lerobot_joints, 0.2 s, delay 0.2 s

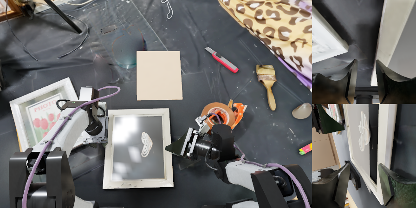R joints 11 90 14 38 -48 52, 223 -40 57, 38 83 -41, -4 -43 -90, 51. L joints 0 99 59 -50 0 -1, 251 232 35, 0 0 -100, 2 -100 0, 32. Camera 64 22 827, 40 -1 -91, -2 -100 0
{"right_j1.pos": 10.8, "right_j2.pos": 89.6, "right_j3.pos": 13.7, "right_j4.pos": 38.3, "right_j5.pos": -48.0, "right_j6.pos": 51.7, "right_grip.pos": 59, "left_j1.pos": 0.3, "left_j2.pos": 99.0, "left_j3.pos": 58.7, "left_j4.pos": -49.7, "left_j5.pos": -0.1, "left_j6.pos": -0.8, "left_grip.pos": 37}

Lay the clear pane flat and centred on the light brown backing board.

{"right_j1.pos": 17.0, "right_j2.pos": 94.6, "right_j3.pos": 15.8, "right_j4.pos": 42.6, "right_j5.pos": -42.9, "right_j6.pos": 55.2, "right_grip.pos": 58, "left_j1.pos": 1.2, "left_j2.pos": 101.5, "left_j3.pos": 56.2, "left_j4.pos": -45.5, "left_j5.pos": -0.1, "left_j6.pos": 0.8, "left_grip.pos": 35}
